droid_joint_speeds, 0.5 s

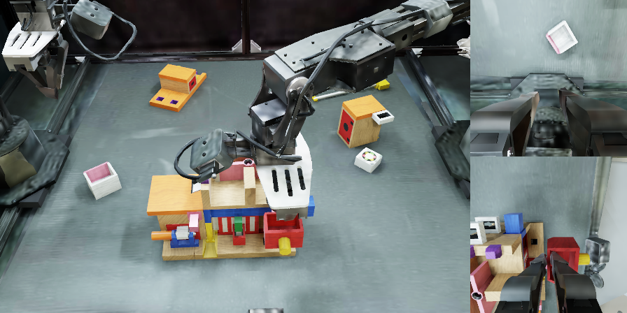R joints 25 24 -17 0 83 25, -207 -47 135, 1 -3 -100, -100 -2 -1, 3. L joints -3 -38 37 0 91 -3, -5 318 211, 0 0 -100, -100 0 0, 20. Camera -562 8 586, 72 3 -70, 1 -100 -3

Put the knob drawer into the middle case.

[-0.05, -0.03, 0.06, 0.00, -0.03, -0.06, 1.00, 0.00, 0.00, 0.00, 0.00, 0.00, 0.00, 0.67]
